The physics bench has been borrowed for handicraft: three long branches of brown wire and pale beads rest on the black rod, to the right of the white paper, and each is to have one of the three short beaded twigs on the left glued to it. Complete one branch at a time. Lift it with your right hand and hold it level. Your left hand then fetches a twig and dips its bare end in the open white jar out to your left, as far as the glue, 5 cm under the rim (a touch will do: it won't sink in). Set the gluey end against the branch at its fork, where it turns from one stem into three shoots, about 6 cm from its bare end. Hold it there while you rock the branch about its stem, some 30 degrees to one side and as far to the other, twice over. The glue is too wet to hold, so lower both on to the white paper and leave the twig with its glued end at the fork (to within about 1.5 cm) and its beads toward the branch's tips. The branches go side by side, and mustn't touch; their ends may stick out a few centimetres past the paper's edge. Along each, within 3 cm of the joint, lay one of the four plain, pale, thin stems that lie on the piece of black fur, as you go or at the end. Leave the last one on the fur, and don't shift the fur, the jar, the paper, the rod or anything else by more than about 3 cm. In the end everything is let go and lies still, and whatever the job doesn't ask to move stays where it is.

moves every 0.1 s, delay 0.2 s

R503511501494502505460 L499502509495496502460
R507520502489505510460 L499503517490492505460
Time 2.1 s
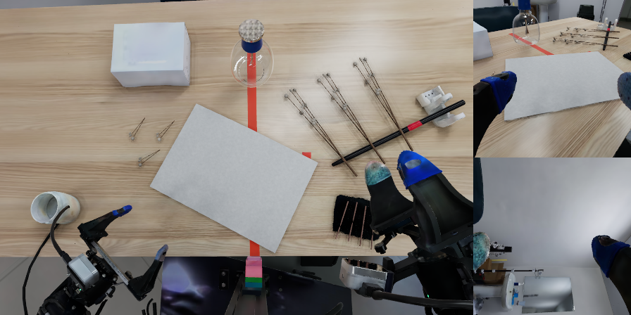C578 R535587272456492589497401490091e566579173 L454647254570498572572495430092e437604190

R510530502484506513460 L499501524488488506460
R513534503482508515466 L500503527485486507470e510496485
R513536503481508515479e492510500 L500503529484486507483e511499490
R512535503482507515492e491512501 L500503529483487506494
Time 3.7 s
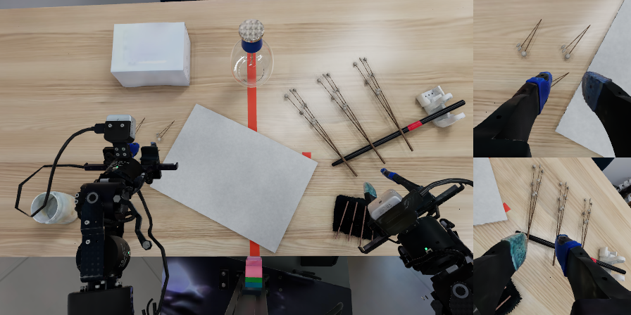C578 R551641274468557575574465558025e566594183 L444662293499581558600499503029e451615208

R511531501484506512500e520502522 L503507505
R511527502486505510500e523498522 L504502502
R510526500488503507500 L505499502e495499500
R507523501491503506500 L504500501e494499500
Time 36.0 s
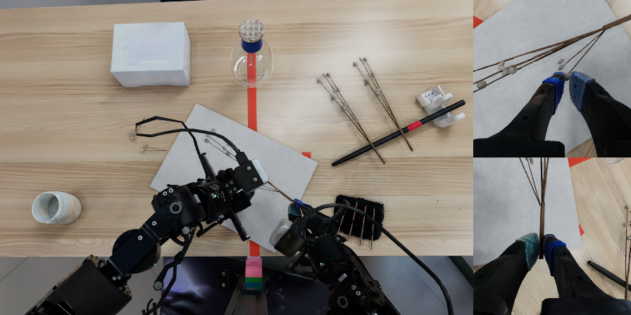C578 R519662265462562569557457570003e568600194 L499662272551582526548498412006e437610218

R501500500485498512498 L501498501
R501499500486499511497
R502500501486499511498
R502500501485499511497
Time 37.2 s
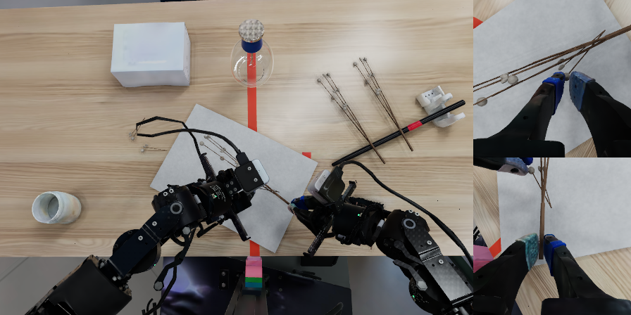C578 R517661263426563524557540571003e573602206 L499661272551582526548499412006e437610218

R504504500498499500497
R504504501510500490498
R501500500514500488498e511488494
R501499498514500487498e512487495
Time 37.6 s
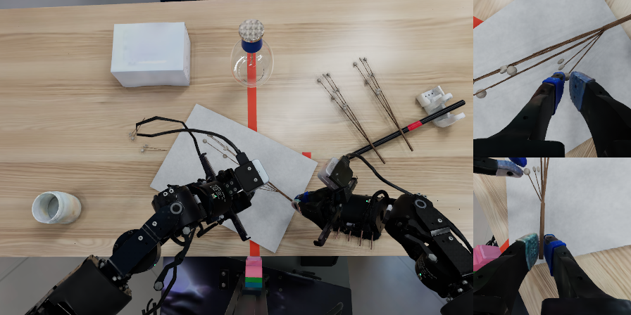C578 R518662265423561520555546569003e576601212 L499662272550582526548499412006e437610218

R501499497515499487498
R498498497515499488497
R500499497515499488498
R500498499515499488498
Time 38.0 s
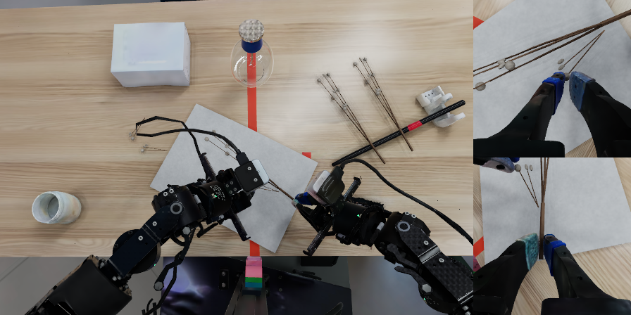C578 R520662265435568534562522576003e578598209 L499661273551582527548499412006e437610218

R499499498514500488498
R498498498514500488498
R497499497515500489498
R497499498515500489497
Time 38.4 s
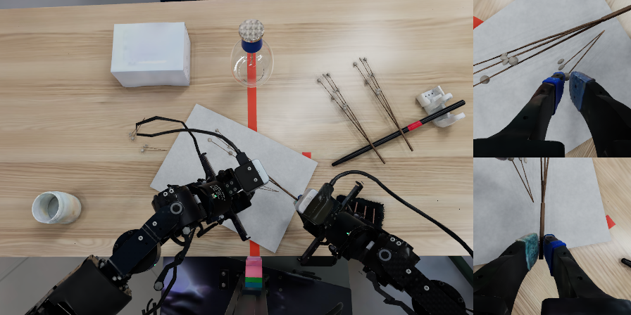C578 R521662266448570550562491578003e578597205 L499661273551582527548499412006e437610218

R498500497514500489498
R498500498514500488498
R499501497513500488498
R500502497512500489497
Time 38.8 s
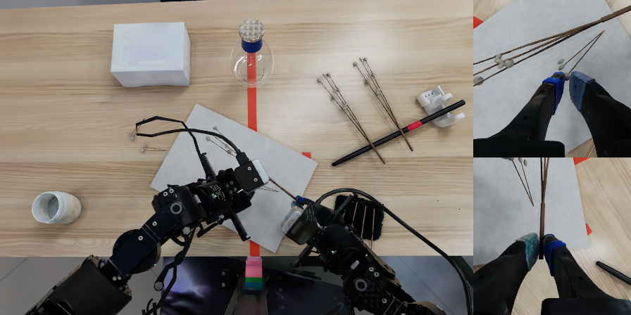C578 R520660266460562568557459571003e575598201 L499661273551582527548499412006e437610218

R500503497500501499498
R500503496489501508497
R500500499486499511498
R500500500486498512498
